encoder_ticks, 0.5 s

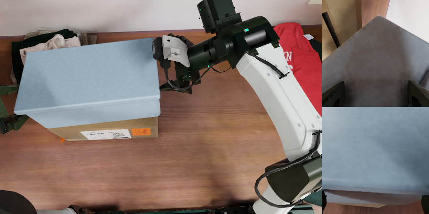R joints 20 109 115 -68 -47 -65, 362 19 315, 4 81 -59, 99 6 14, 85. L joints 44 97 91 -82 59 -36, 318 362 286, 62 -59 -52, 69 10 71, 65. Camera 71 20 798, 38 1 -93, -4 -100 -2
2279,3289,3355,1276,1510,1312,85,2547,3148,3084,1109,2715,1642,65

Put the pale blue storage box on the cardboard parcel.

2329,3271,3253,1390,1452,1309,86,2552,3130,3007,1154,2824,1709,65
